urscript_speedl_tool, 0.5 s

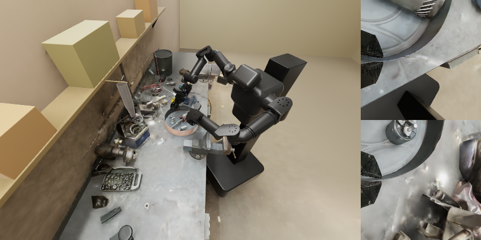R -82 1004 1061, -57 75 -33, -56 -7 83, 7. L 155 1006 875, 32 85 42, 86 -8 -50, 7. Camera 1060, 0 74 68, 100 0 0

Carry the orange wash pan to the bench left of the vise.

speedl(in_tool([0.021, 0.002, -0.028, 0.01, 0.00, 0.00]), a=5) # right
rq_move(255) # right
speedl(in_tool([0.017, 0.005, -0.030, 0.00, 0.00, 0.00]), a=5) # left
rq_move(255) # left
